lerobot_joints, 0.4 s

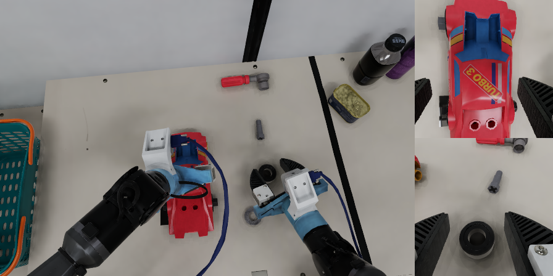R joints 15 82 -9 -1 -39 1, 309 -204 52, 83 22 -51, 25 -97 -1, 61. L joints -48 100 -77 9 53 -50, 309 8 99, 31 -15 -94, -3 -99 15, 95. Camera 169 -44 723, 33 -3 -94, -11 -99 -1
{"right_j1.pos": 14.5, "right_j2.pos": 81.9, "right_j3.pos": -8.6, "right_j4.pos": -0.6, "right_j5.pos": -38.7, "right_j6.pos": 0.6, "right_grip.pos": 64, "left_j1.pos": -48.1, "left_j2.pos": 100.1, "left_j3.pos": -77.5, "left_j4.pos": 8.8, "left_j5.pos": 52.8, "left_j6.pos": -50.1, "left_grip.pos": 99}

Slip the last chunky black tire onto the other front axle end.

{"right_j1.pos": 14.0, "right_j2.pos": 84.5, "right_j3.pos": -7.2, "right_j4.pos": -1.5, "right_j5.pos": -44.1, "right_j6.pos": 0.2, "right_grip.pos": 62, "left_j1.pos": -48.8, "left_j2.pos": 101.2, "left_j3.pos": -78.6, "left_j4.pos": 8.8, "left_j5.pos": 53.9, "left_j6.pos": -51.1, "left_grip.pos": 100}
